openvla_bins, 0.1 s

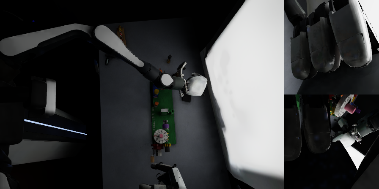R 27 321 642, -86 -43 28, -42 28 -86, 89, tips 27 131 70, 31 14 79, 22 72 5, 35 72 -11, 50 70 -24. L 243 -57 858, 0 29 96, 98 18 -6, 64, tips 33 -116 75, 36 -27 77, 19 -71 12, 34 -70 -2, 41 -78 -26. Camera 866, 0 -29 -96

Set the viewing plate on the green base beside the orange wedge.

128 128 128 128 128 128 253 128 128 128 128 128 128 128 128 128 128 128 128 128 128 128 129 133 131 128 128 128 165 128 128 128 128 128 128 128 128 128 128 128 128 128 128 128
